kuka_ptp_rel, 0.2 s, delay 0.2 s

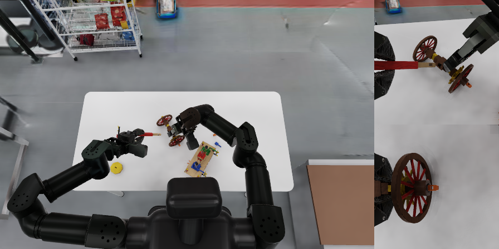R joints -76 -4 87 -51 66 -57 26, 492 98 56, 10 34 -94, -50 83 25, 18. L joints -91 85 -110 -135 4 28 -28, 442 243 173, 52 -33 -79, -80 15 -59, 14. Camera 29 1 1346, 37 1 -93, 1 -100 -1

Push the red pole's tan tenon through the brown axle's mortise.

R: GRIP(0.0)
L: PTP_REL {A1 0.73, A2 -2.39, A3 1.12, A4 2.14, A5 9.28, A6 3.01, A7 2.62}
L: GRIP(0.0)
